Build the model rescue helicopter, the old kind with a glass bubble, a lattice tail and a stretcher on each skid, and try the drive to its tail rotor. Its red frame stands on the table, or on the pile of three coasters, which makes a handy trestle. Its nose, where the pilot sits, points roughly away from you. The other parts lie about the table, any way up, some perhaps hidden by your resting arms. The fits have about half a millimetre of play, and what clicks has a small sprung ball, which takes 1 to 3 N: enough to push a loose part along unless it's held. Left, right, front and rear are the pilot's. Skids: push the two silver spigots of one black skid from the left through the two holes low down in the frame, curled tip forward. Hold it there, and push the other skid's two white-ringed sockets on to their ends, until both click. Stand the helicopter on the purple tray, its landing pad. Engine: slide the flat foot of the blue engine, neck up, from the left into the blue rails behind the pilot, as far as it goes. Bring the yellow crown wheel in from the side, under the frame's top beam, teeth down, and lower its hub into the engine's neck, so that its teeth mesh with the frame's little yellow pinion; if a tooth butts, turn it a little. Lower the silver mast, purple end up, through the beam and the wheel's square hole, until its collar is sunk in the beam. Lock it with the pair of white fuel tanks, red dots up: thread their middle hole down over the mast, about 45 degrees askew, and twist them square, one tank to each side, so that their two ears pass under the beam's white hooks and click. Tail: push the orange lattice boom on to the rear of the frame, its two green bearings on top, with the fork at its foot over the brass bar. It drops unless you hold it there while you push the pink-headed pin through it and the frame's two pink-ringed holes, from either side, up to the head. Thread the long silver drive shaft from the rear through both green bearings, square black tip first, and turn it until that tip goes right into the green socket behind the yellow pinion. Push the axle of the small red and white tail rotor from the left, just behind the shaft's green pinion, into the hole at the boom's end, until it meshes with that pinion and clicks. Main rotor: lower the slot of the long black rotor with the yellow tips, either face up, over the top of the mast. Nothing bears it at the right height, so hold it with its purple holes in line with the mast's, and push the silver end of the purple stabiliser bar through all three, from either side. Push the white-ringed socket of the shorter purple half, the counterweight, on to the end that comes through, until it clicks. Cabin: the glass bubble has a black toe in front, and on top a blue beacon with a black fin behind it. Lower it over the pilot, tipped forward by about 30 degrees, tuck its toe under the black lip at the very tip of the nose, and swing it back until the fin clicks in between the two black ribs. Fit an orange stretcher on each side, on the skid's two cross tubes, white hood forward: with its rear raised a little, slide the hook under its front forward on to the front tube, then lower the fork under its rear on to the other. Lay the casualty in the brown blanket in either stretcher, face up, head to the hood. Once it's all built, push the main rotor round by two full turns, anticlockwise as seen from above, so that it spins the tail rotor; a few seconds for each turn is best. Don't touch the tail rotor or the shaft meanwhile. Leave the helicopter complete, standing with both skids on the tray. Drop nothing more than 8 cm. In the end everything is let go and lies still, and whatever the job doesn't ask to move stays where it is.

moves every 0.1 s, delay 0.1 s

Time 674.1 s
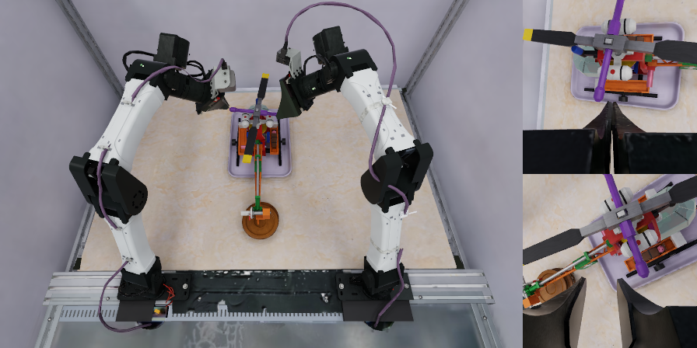C560 R505650383423561519548536580033 L471649390574561529514528405000

R494484464483525502500 L504489494495465500500
R493487463483525503500 L504488497497465497500
R493488462484526503500 L504487499499465494500
R492489460484526504500 L504485501501465491500
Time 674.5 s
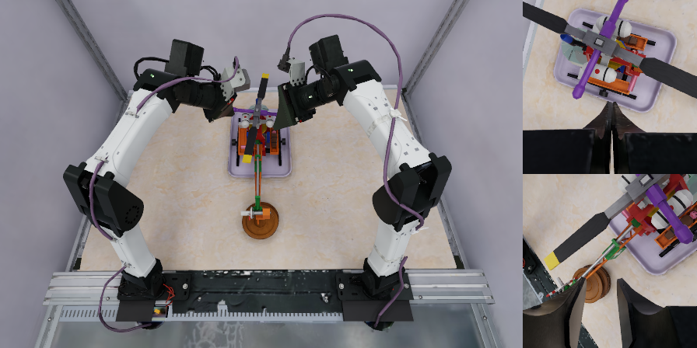C560 R504649372427565522562547563034 L474651385566565538535519408000

R492489460485526505500 L504484503503465490500
R492491459485526506500 L503484504504465488500
R492493459486526506500 L503483506505466486500
R494494473490520505500 L499482509506472488500
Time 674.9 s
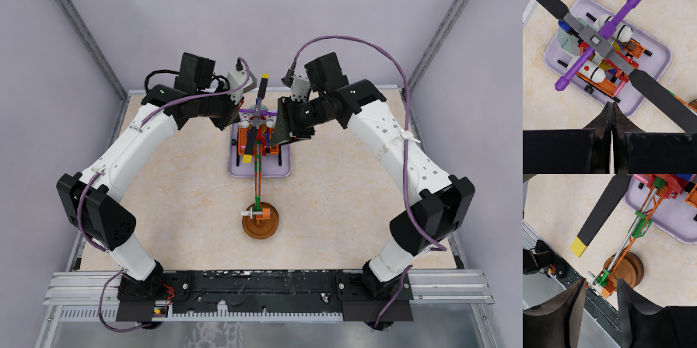C560 R501649358432569526572557538034 L477652382558564551558512419000

R494496473490520506500 L499481510507473487500
R494498472490521507500 L499481510508473486500
R495501474491518505500 L499483508507477488500
R493499469491518507500 L500485506508480488500
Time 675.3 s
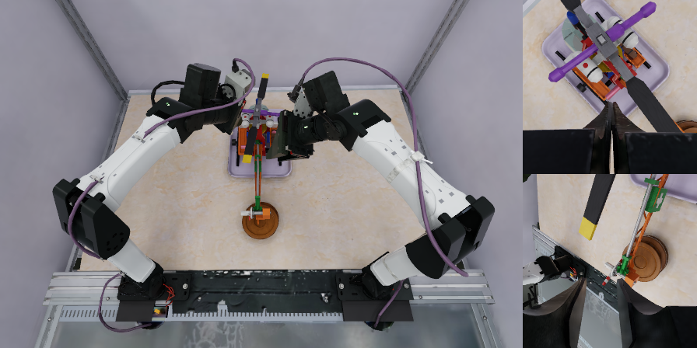C560 R500650347435570528576563518034 L479654381551560561574505433000

R493498471491521508500 L501486507509482488500
R495503476492518507500 L498488506508484490500
R494504472491519508500 L498483507508488492500
R493504474490521510500 L497477510509490494500
